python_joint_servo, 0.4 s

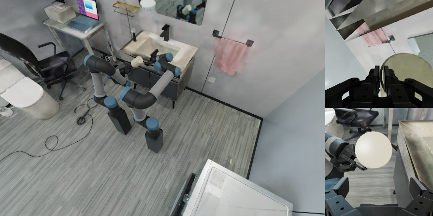R joints -183 -96 95 -87 -32 -91, 459 70 655, 3 84 -54, 100 -4 -1, 85. L joints -177 -74 141 -259 -139 -159, 412 221 537, 68 -72 14, 58 65 50, 7. Camera -499 -637 1674, 46 26 -85, 49 -87 0
right.servo_j([-3.190, -1.681, 1.656, -1.525, -0.564, -1.586])
right.gripper.move(0.085)
left.servo_j([-3.092, -1.286, 2.458, -4.522, -2.418, -2.774])
left.gripper.move(0.007)

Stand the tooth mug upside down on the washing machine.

right.servo_j([-3.070, -1.584, 1.516, -1.429, -0.553, -1.656])
left.gripper.move(0.000)
